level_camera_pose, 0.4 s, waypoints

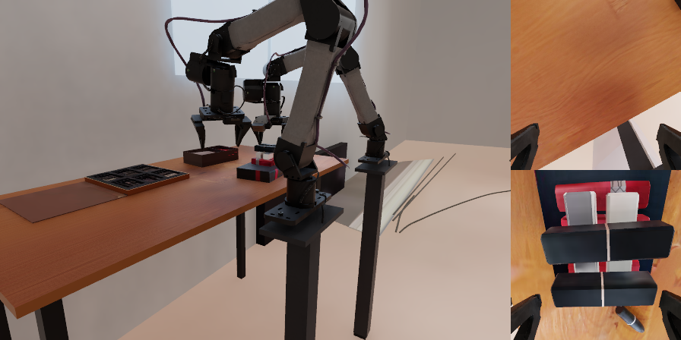R 58 178 1115, 0 100 0, -89 0 46, 89. L -91 135 827, -8 97 23, 93 -1 36, 89. Camera 287, 0 24 97, 100 0 0
R515545529500600500411500546089 L477534457492597523593499536089

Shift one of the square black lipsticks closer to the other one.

R514547529500600500411500546089 L477534457491597523593500536089
